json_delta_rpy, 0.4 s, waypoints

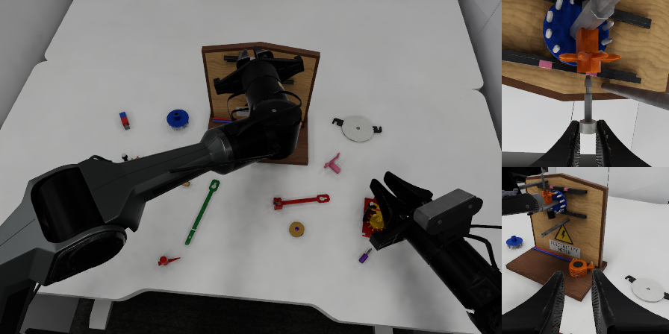R 285 -219 218, 84 52 -17, 53 -85 0, 18. L 495 5 257, 92 25 -29, -30 94 -16, 10. Camera 16 -43 702, 50 5 -87, 10 -99 0

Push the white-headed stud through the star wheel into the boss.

{"right": {"position": {"x": 0.2, "y": -0.4, "z": 0.3}, "rotation": {"roll": -0.1, "pitch": -0.1, "yaw": 0.0}, "grip": 0.19}, "left": {"position": {"x": -0.2, "y": -0.6, "z": -5.4}, "rotation": {"roll": -0.1, "pitch": 0.0, "yaw": 0.2}, "grip": 0.00}}
